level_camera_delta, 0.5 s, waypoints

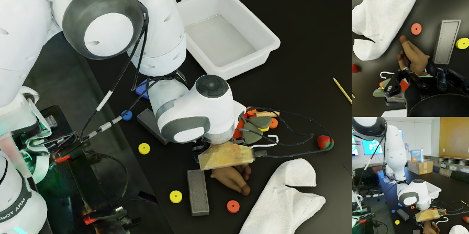R 123 999 569, 13 99 1, -99 13 -10, 69. Camera 1048, 0 81 59, 100 0 0

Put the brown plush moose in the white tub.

R506525501500499500500
